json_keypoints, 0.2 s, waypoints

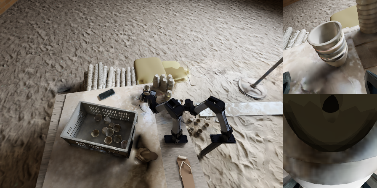R 330 200 -1, 32 87 -38, 94 -35 -1, 69. L 412 445 97, 92 17 -34, 5 -94 -33, 98. Camera -426 542 1255, 59 -2 -81, -2 -100 2
{"right": {"points": [292.1, 95.4, 44.5, 288.6, 215.0, -0.6, 371.8, 184.2, -1.6]}, "left": {"points": [300.9, 423.8, 138.4, 414.9, 389.4, 77.7, 408.5, 500.1, 116.7]}}

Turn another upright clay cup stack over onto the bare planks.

{"right": {"points": [292.1, 95.4, 44.5, 289.9, 214.6, -0.5, 370.6, 184.6, -1.6]}, "left": {"points": [301.9, 422.1, 127.8, 417.2, 386.2, 70.3, 410.6, 497.7, 108.8]}}
